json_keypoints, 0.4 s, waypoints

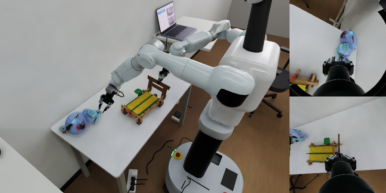R 490 -132 149, 30 19 -94, -15 -96 -24, 8. L 697 274 92, 34 37 -86, 89 18 43, 26. Camera -2 800 962, 41 -62 -67, -84 -55 0
{"right": {"points": [454.9, -154.9, 261.2, 492.6, -118.5, 152.3, 488.3, -145.4, 145.5]}, "left": {"points": [656.2, 229.5, 195.7, 717.9, 278.0, 102.0, 676.8, 269.8, 82.2]}}

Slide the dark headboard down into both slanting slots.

{"right": {"points": [456.8, -154.8, 260.8, 493.3, -122.1, 150.8, 490.3, -141.3, 145.9]}, "left": {"points": [656.0, 229.6, 195.7, 717.8, 278.1, 102.0, 676.7, 270.0, 82.2]}}
